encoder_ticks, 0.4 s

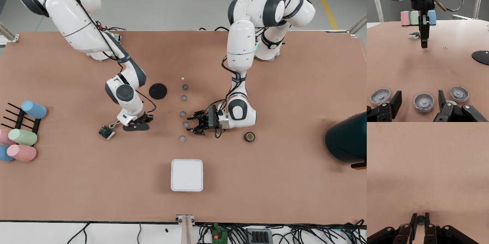R joints 20 29 11 -119 -11 148 36, 497 -215 33, 1 -1 -100, 6 -100 1, 17. L joints -62 55 35 -108 -124 99 146, 502 36 33, -2 -94 -35, -100 3 -1, 61. Camera 855 22 1061, -33 -1 -94, -1 100 -1
2270,2379,2178,694,1928,3735,2455,17,1345,2678,2450,816,634,3177,3705,61

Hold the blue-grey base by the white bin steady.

2345,2493,2184,993,1942,3542,2497,0,1383,2702,2465,914,631,3208,3620,62
